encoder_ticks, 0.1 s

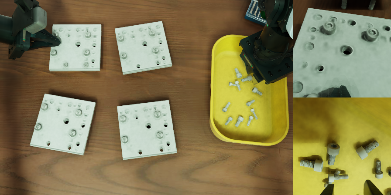R joints 4 126 102 -71 3 67, 402 -244 67, -8 -2 -100, -90 -43 8, 23. L joints 9 150 125 -74 55 98, 484 205 48, 6 -81 -59, -99 -11 5, 0. Camera 142 4 712, 30 -2 -95, 0 -100 2
2091,3477,3209,1240,2083,2805,23,2154,3754,3470,1204,2673,3166,0

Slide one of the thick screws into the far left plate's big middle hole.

2075,3482,3220,1271,2064,2855,24,2154,3766,3467,1198,2643,3167,0
